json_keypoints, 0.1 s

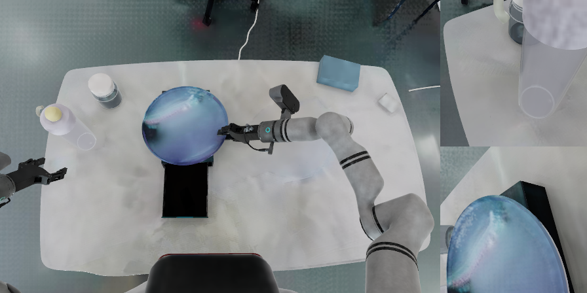R 421 -71 91, 19 69 -70, -19 -68 -71, 26. L 322 410 90, 50 -24 -83, -41 -91 2, 64. Camera 150 0 853, 29 -7 -95, -1 -100 7
{"right": {"points": [398.1, -153.3, 175.9, 424.8, -55.4, 107.8, 416.2, -86.5, 75.1]}, "left": {"points": [261.7, 438.8, 189.5, 305.0, 371.2, 90.8, 339.5, 448.0, 89.3]}}

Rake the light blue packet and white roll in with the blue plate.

{"right": {"points": [399.9, -148.2, 170.2, 426.5, -50.8, 101.6, 418.2, -81.8, 69.4]}}
